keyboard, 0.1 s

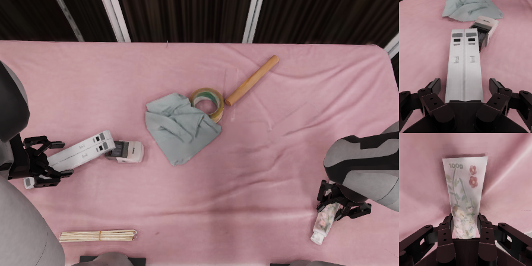R 363 844 97, -21 91 -37, 87 0 -50, 37. L -374 830 239, 65 69 31, 43 0 -90, 81. Camera 871, 1 93 36, 100 -1 0

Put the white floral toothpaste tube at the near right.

R> z23 L> f1 x41
